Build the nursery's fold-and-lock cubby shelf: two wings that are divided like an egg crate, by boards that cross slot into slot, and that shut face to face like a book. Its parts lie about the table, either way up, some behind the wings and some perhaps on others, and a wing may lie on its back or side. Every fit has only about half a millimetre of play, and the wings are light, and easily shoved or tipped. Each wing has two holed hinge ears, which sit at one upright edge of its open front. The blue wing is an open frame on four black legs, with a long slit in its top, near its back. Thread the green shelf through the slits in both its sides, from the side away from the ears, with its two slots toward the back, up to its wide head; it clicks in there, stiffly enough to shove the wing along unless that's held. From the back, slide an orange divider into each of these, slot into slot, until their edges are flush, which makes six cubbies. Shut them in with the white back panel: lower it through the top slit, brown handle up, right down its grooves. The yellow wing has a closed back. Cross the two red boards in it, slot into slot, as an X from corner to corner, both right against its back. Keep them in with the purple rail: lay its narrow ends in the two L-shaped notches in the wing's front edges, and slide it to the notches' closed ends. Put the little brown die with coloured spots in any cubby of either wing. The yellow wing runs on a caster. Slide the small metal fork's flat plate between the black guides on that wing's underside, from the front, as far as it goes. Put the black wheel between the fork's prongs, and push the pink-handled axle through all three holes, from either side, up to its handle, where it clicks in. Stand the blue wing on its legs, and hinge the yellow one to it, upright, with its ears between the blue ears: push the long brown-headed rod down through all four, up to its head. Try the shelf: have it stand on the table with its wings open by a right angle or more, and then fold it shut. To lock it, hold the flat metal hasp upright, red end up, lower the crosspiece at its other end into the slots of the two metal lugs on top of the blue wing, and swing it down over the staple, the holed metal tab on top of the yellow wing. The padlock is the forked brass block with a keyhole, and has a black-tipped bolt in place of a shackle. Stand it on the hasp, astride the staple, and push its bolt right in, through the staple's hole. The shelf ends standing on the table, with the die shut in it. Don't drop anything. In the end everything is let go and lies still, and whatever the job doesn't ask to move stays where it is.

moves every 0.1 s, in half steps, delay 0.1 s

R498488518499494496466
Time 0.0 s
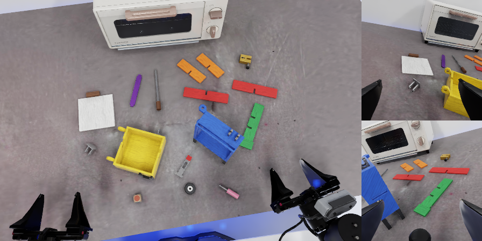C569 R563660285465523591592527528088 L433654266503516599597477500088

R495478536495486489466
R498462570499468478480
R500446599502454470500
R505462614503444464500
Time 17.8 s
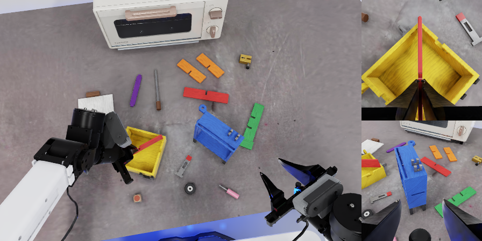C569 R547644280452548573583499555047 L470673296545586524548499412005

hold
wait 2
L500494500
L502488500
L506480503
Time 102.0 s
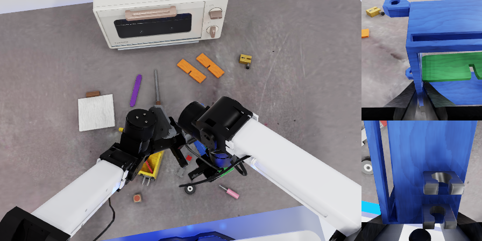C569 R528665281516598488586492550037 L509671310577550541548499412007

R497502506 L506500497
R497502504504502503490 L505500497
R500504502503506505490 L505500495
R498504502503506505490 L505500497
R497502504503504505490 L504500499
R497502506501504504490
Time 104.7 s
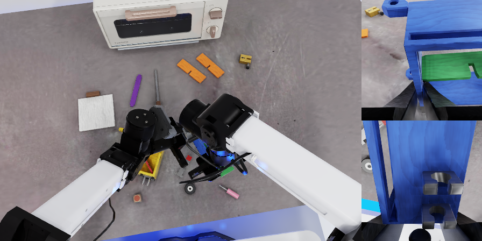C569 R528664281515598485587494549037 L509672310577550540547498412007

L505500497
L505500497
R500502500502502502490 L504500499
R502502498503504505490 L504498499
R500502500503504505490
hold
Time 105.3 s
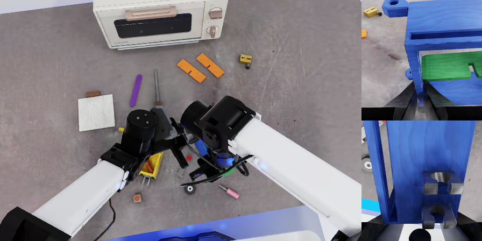C569 R528664280515598486587494549037 L510672309577550540546499411007

R497500506
R497500506
R497500506
R497500504
R497500506
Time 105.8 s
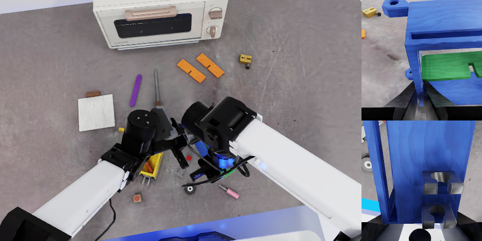C569 R528664280514598486587494549037 L510672309577550539546499411007

R497500506
R497500504
R498500502501504504490
R498502502503504505490
R497500504503506506490
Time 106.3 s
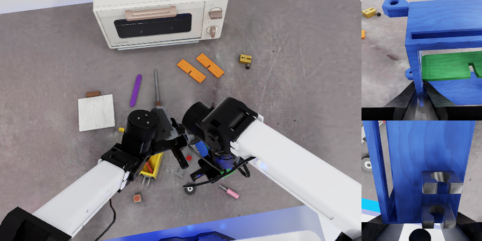C569 R528665280513598486587495548037 L510672309577550539546499411007

R497500508 L497500504
R497500508 L497500504
R497500510 L497498504
R494500511 L497498504
R492500517 L497500504
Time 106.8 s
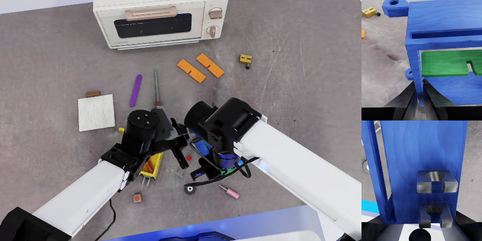C569 R528665280511598486589496546037 L510672309577550539546499411007

R489502523
R491504521
R491504523
R488506527
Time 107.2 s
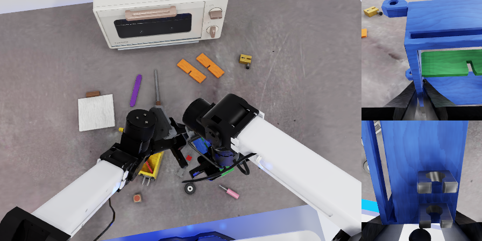C569 R528664281512598485588497547037 L509672309577550540547498412007

R486506528 L504500499
R500500500500500500490 L504498499
R500500500 L506498497
L506498497
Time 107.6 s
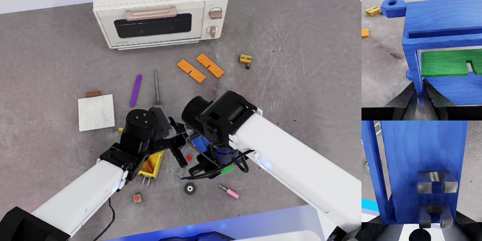C569 R527664281512598484588497547037 L509672310577550541547499412007

L506500497
L506498497
R502500500500498500490 L506498497
R505500497500496500490 L505500497
R505502497 L505498497
L504498499
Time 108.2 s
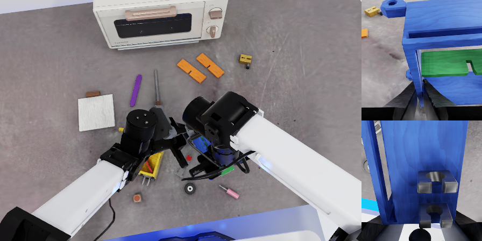C569 R528664281512598484588497547037 L509672309577550540547499412007

hold
hold
hold
R503500496502496498490
R505502495502494498490
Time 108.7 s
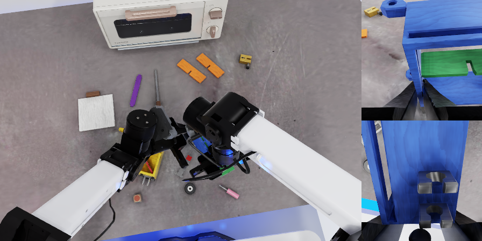C569 R528664281512598484588497547037 L509672309577550540547499412007

R502502498
R499500504
R499500506
R497500508
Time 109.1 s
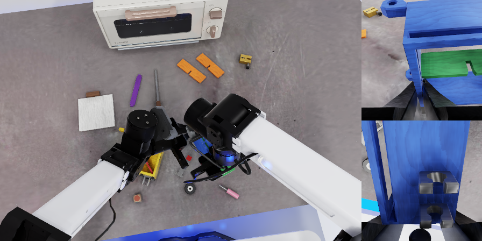C569 R528664281512598485587497548037 L509672309577550540547499412007

R494502513
R492502517
R492504517
R500500500500500500490 L504498499
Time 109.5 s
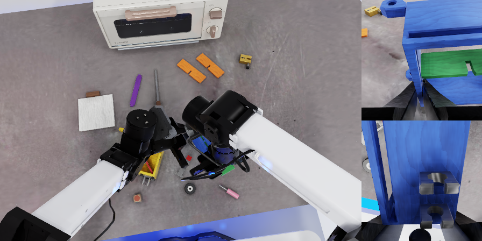C569 R528664281513598484587496549037 L509672310577550540547498412007

R500500500 L504498499
L504498499
L504498499
L504498499
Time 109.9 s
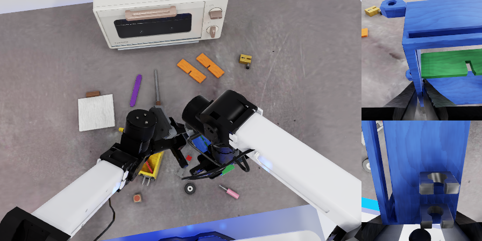C569 R528664282513598484587496549037 L509672310577550540547498412007

R497502506 L504498499
R494502511 L504500499
R492502517502498500490 L504500499
R489504521 L504498499
R489506523 L506498497
R487508524506500503490 L506498497
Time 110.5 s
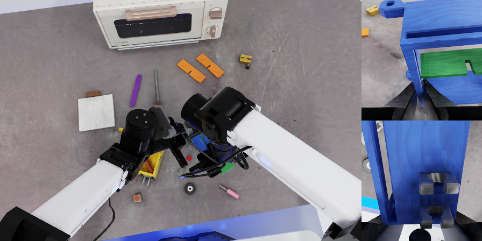C569 R528663282514597483586496550037 L509672310577550541548498412007

R487508524505500505490 L506498497504504501494
R484510526507500505490 L509498495504506501493
R485510524507500505490 L509498493504506501493
R485510522508502503490 L509498493504506501493
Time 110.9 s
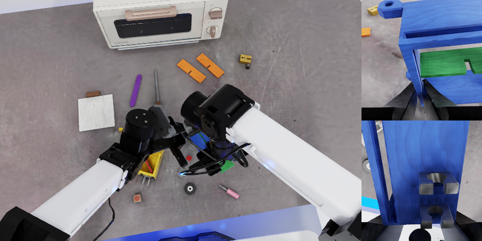C569 R528663283514597482586497550037 L508672310576550541549498413008

R485510522508502503490 L509498493504506499493
R485510522507500505490 L509498493504506499493
R487510522507500505490 L511498493504506501493
R485510522507502505490 L511498493504506501493
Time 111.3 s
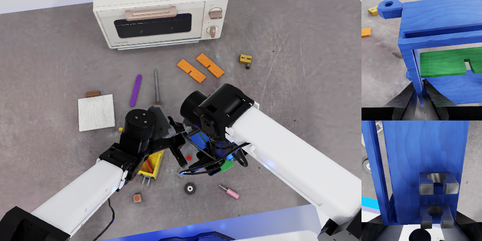C569 R528663283514597482586497551037 L508672310576550542549498413008

R485510522507502505490 L509498491504506501493
R485510520507502505490 L509498491504506501493
R485510520507502505514 L509498493504506501493
R485510522507502505508 L509498493504506501493
R488510516506502503500 L507498495
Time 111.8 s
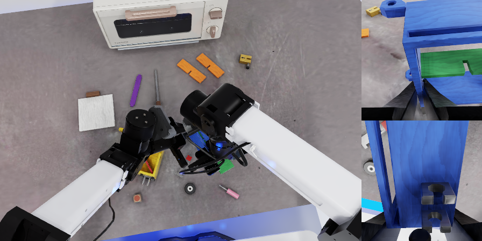C569 R526663284512598484586498550044 L510671309577549540546499411007

R503504505 L495500505500498500495
R504504503 L493500507498496500495
R504504503 L495500505498496500495
R509502495 L495500503
R512502487501498496500 L495500503
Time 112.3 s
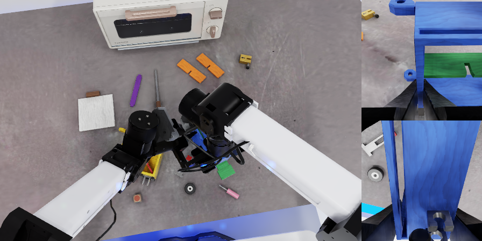C569 R525664285511598485587498550046 L511671308578549539545500411006

R517500480 L495500503
R520500472497498494500 L495500503
R525500463493498493500 L497500504
R528498457491498491500 L495500505
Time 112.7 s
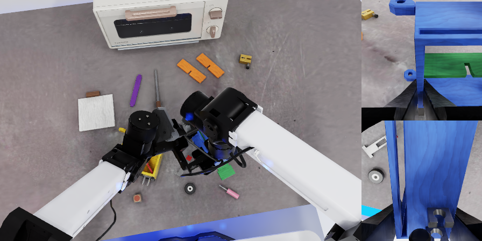C569 R525664285508599489587498550046 L511671308578549539544500410006

R528498457493498493500 L495500507
R530498458497500495500 L493500509
R531498454498500498500 L490500511
R533498452501498496500 L490500513502494500495
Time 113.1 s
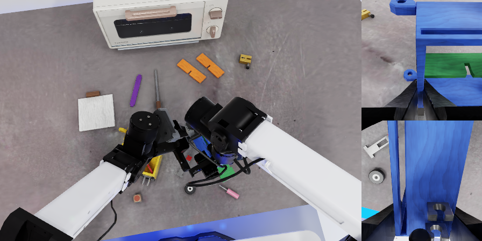C569 R526664284504600495587499549046 L512671307579549537543498410006

R533500452501498496500 L490500513504494503495
R533500452501498496500 L490500515504494503495
R533502452500500498500 L490500517506494503495
R535504454500500498500 L490500517506494503495
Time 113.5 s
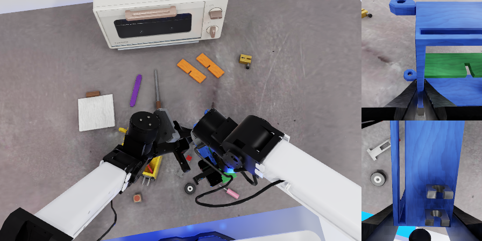C569 R526664282498600505588499548046 L512671306580549536543497410006

R532506456502500498460 L490500517506494503495
R509504467507498507460
R502502470509498511471 L509500495
R502504472509498511491 L507500495
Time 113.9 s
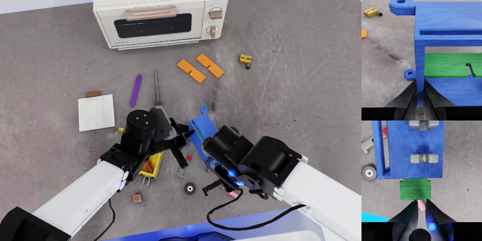C569 R531664278497599514588496547004 L509671309577549540547499412006

R502504472509498511500 L507500495
R502504472509498511500 L507500495
R504504472507496509500 L505500495
R504504474505496509500 L503500494
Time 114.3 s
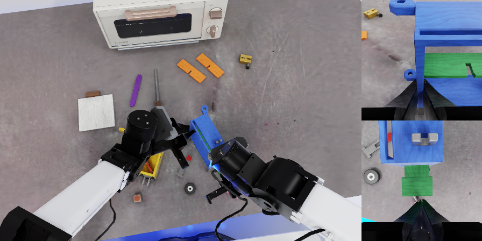C569 R531665277491596525589497545000 L510671309577549540546500411006

R501504476499496506500 L503500494
R499504478496496501500 L503500496
R501506478492496499500 L503500496
R503506478492496499500 L503500496
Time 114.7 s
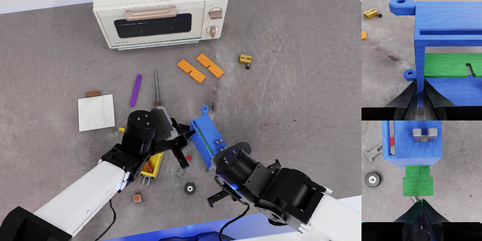C569 R531664277488595530589497545000 L510672309577549540546500411006

R503506478490494499500
R503506476490494499500
R501504480492496501500
R502502488
